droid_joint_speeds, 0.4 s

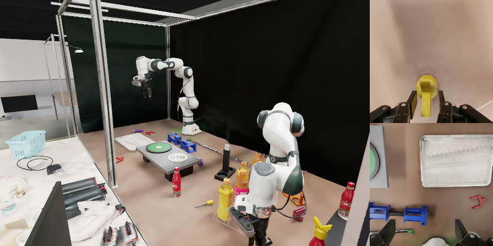R joints 8 -1 1 -93 -1 83 6, 502 -445 448, -15 -4 -99, 4 -100 3, 87. L joints 24 55 0 -65 0 120 39, 689 856 59, -2 -1 -100, -23 -97 2, 36. Camera 1284 1222 755, -56 -78 -28, -82 58 0

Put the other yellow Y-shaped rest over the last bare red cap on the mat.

[0.00, 0.00, 0.00, 0.00, 0.00, 0.00, 0.00, 0.00, 0.00, 0.03, 0.00, 0.01, 0.00, 0.02, 0.00, 0.59]
